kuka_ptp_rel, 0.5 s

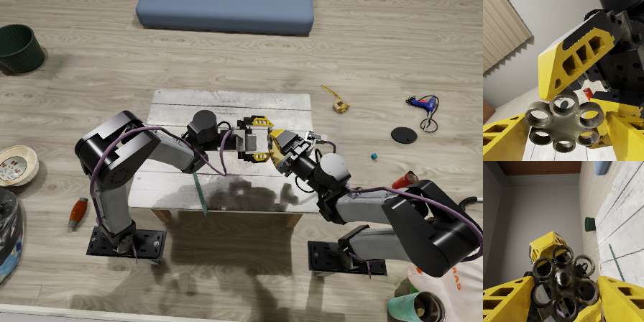R joints 34 77 9 67 -13 90, 262 -84 477, 67 74 -1, -1 0 -100, 60. L joints -41 109 43 66 44 30, 270 -74 475, 9 -100 0, -86 -8 -50, 70. Camera -138 -19 1137, 45 2 -89, 6 -100 1

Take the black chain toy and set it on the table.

R: PTP_REL {A1 0.02, A2 0.06, A3 0.00, A4 0.00, A5 0.00, A6 0.00}
R: GRIP(48.8)
L: PTP_REL {A1 -0.08, A2 0.09, A3 0.14, A4 -0.15, A5 -0.84, A6 0.06}
L: GRIP(53.3)
